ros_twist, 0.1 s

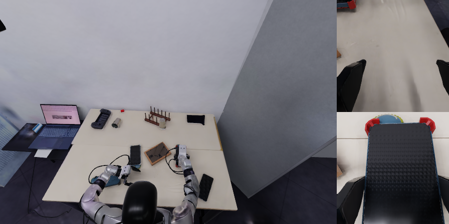R 440 -195 28, 68 -4 -73, -5 -100 1, 80. L 256 102 82, -11 -90 -43, -99 12 1, 82. Camera -101 -68 1036, 70 -3 -71, -2 -100 2

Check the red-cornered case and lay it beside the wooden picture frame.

right_twist: {linear: {x: 0.000, y: -0.001, z: -0.014}, angular: {x: 0.00, y: 0.00, z: 0.00}}
right_gripper: {position: 0.065}
left_twist: {linear: {x: 0.000, y: 0.000, z: 0.000}, angular: {x: 0.00, y: 0.00, z: 0.00}}
left_gripper: {position: 0.083}
